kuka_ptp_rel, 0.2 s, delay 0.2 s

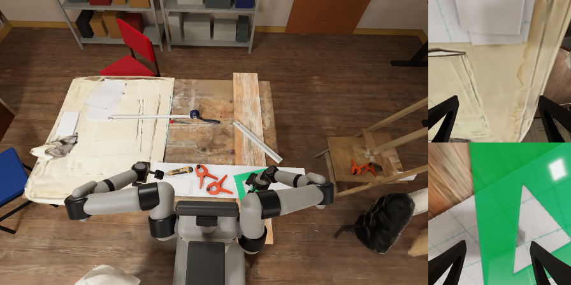R joints -64 67 -98 -106 -40 -11 -43, 289 -246 40, 0 0 -100, 51 86 0, 69. L joints -39 95 -66 -135 -23 37 -58, 290 372 118, 0 26 -96, -100 2 0, 89. Camera -192 -17 1304, 52 1 -86, 3 -100 1

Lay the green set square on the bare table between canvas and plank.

R: PTP_REL {A1 0.34, A2 -0.54, A3 0.14, A4 1.05, A5 -0.12, A6 -0.20, A7 0.40}
R: GRIP(70.1)
L: GRIP(90.0)
